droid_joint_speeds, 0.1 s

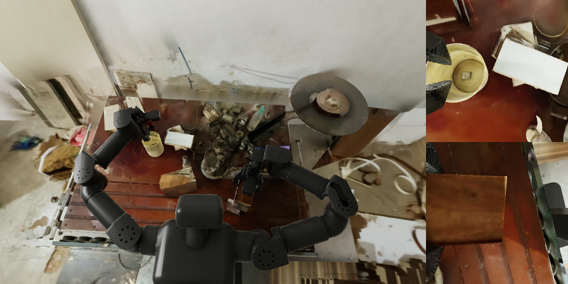R joints -125 -69 119 -130 -16 -19 85, 279 -204 201, -17 4 -98, 25 97 0, 81. L joints -91 54 -82 -85 3 46 -85, 558 338 175, 10 -11 -99, -97 -25 -7, 24. Camera -81 -49 1307, 49 2 -87, 5 -100 1

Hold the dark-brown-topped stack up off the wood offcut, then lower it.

[-0.03, -0.17, 0.02, 0.00, 0.02, -0.14, 0.08, 0.58, 0.00, 0.00, 0.00, 0.00, 0.00, 0.00, 0.00, 0.73]
